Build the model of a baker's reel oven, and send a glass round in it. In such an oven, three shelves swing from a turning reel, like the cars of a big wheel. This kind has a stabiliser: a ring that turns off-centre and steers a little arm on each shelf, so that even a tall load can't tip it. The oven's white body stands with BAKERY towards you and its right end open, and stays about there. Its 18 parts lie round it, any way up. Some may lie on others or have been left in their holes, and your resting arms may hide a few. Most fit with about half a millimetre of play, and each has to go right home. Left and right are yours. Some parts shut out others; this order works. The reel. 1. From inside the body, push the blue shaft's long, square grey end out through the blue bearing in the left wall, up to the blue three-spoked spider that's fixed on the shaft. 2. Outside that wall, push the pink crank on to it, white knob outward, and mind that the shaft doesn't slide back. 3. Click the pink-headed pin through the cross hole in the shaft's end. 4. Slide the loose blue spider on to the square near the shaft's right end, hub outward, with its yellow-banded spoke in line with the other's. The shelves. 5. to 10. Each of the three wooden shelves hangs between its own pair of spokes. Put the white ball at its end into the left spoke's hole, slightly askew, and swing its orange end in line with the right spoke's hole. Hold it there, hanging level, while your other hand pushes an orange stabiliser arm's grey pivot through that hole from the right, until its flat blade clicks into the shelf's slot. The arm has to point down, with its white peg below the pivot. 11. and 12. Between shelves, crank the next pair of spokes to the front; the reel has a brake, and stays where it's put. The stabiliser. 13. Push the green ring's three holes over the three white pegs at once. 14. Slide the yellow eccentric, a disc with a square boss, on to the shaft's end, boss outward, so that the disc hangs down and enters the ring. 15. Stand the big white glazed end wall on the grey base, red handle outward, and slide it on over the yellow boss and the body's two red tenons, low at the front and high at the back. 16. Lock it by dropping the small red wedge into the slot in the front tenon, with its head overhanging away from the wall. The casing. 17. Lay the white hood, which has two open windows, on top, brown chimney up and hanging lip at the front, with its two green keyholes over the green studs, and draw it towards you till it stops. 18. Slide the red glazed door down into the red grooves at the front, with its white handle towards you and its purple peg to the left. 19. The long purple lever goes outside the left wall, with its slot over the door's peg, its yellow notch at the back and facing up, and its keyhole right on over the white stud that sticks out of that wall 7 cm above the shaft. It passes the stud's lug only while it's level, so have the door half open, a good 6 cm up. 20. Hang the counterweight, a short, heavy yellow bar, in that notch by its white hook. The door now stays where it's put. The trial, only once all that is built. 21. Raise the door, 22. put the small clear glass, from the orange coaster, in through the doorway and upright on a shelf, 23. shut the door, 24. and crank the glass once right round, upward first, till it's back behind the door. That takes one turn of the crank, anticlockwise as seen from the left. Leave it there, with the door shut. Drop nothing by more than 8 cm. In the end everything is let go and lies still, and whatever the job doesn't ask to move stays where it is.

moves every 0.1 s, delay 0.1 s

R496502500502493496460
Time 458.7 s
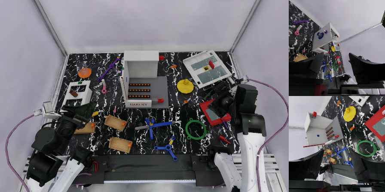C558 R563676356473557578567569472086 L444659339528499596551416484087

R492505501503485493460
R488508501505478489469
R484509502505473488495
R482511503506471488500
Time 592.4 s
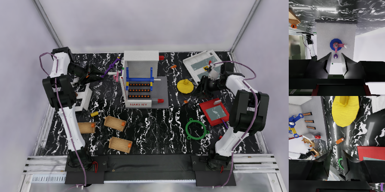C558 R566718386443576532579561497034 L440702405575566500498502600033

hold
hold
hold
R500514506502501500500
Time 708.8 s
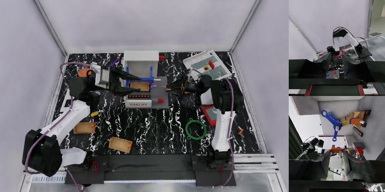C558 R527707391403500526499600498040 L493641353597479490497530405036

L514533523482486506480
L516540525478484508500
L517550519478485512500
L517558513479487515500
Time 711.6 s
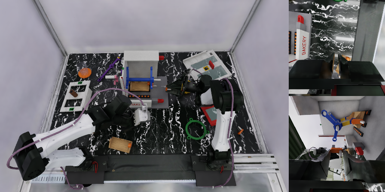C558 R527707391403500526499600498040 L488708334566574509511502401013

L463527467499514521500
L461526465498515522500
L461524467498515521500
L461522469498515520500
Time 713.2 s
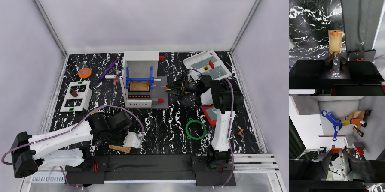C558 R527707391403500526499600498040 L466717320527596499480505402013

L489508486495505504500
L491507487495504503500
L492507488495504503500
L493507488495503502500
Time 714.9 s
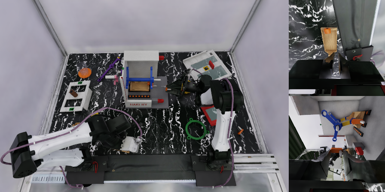C558 R527707391403500526499600498040 L462721316523597493475499403013

L517526505502499495500
L517520505502499495500
L515517504502499496500
L511515503501499497500
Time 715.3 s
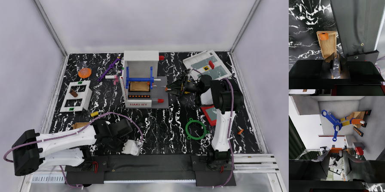C558 R527707391403500526499600498040 L463729315524597493474499404013

L510513503501498497500
L509508503501498497500
L508507503
L507507502500499498500
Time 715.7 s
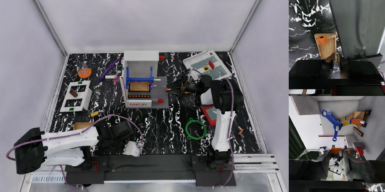C558 R527707391403500526499600498040 L464733315524597493474499404013

L505509501500499500500
L503510500
L504508501
L504505502
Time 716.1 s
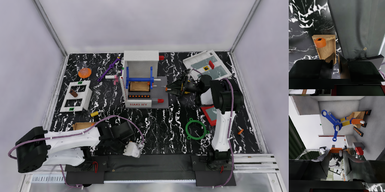C558 R527707391403500526499600498040 L464736315523597492473498404013

L506502503
L506501503
L505501503
L505501502
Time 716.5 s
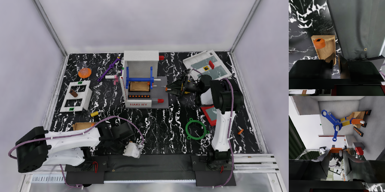C558 R527707391403500526499600498040 L464736315523597492473499404013

L504501502
L503501502
L501500501
hold
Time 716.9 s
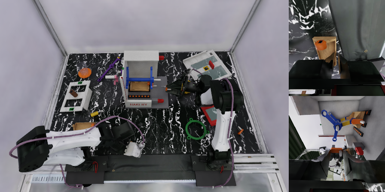C558 R527707391403500526499600498040 L465736315524597492474499403013

hold
hold
L499500501500500501488
L499500501500500501488
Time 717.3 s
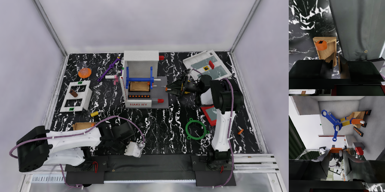C558 R527707391403500526499600498040 L465736315524597493475499403010

L499500501500500501494
hold
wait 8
L492489503499502503498
L485478505498504506498
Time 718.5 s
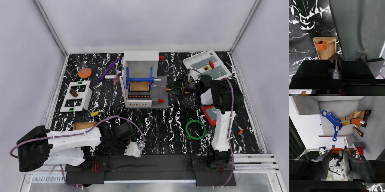C558 R527707391403500526499600498040 L465736315524597492475499403003

L495471514499502505498
L511468523502500501498
L521472526504499498498
L524476529505498498498
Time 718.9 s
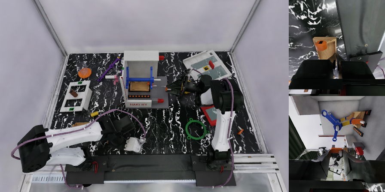C558 R527707391403500526499600498040 L465730319520598492475497403003

L525477531505497498498
L527476533506497497498
L528476535505497497498
L528476536505498498498
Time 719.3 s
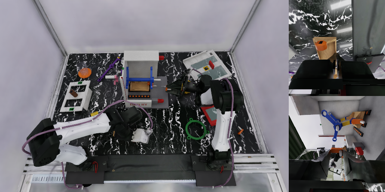C558 R527707391403500526499600498040 L473724328521598496479501402003

L525478534504498498498
L524478535504499499498
L522479536
L519480533
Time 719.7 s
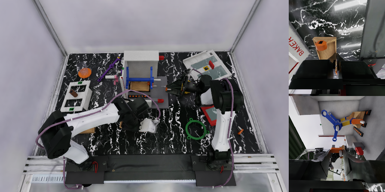C558 R527707391403500526499600498040 L481720338521598499481503402003

L518480535500502500498
L516480535499503501498
L514481531498504500498
L512482532496505499498
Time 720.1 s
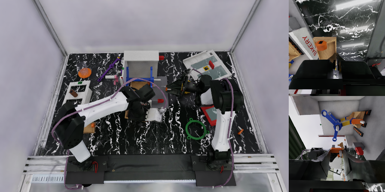C558 R527707391403500526499600498040 L488716350520598500482504402003

L509481531494507499498
L508482526494506498498
L507483528494506497498
L503485523493507497498
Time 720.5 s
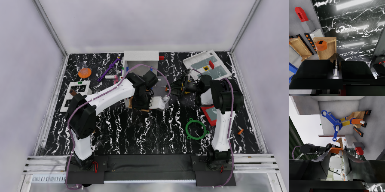C558 R527707391403500526499600498040 L491712362519598498480502402003

L503485521493507497498
L503490521495504496498
L502494514497503496498
L503495511498502496498
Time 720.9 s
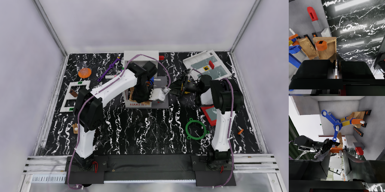C558 R527707391403500526499600498040 L492711371519598493477498403003

L505494510499502496498
L505493510500501495498
L504494509500501496498
L503495508499500496498
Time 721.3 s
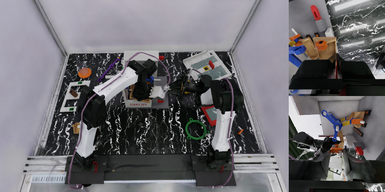C558 R527707391403500526499600498040 L492712375519598493476497403003

L505495509499500496498
L504495509499500496498
L503494507499501496498
L503493504499501496498
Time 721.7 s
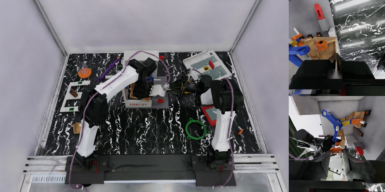C558 R527707391403500526499600498040 L492713378519598493477497403003

L503492501500501496498
L504491499500501496498
L504491499499501496498
L503491499499501496498
L504491499499501496498
